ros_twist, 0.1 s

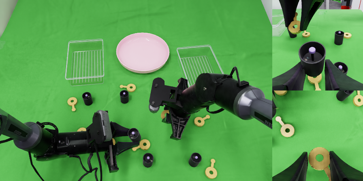R 340 -90 107, 21 35 -91, 98 -14 17, 31. L 273 -2 90, 29 -91 -30, -96 -28 -7, 27. Camera 9 -25 688, 57 4 -82, 6 -100 0

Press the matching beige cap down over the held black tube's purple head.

right_twist: {linear: {x: -0.142, y: 0.158, z: 0.094}, angular: {x: 0.61, y: 0.20, z: 0.75}}
right_gripper: {position: 0.018}
left_twist: {linear: {x: 0.000, y: 0.000, z: 0.000}, angular: {x: 0.00, y: 0.00, z: 0.00}}
left_gripper: {position: 0.013}
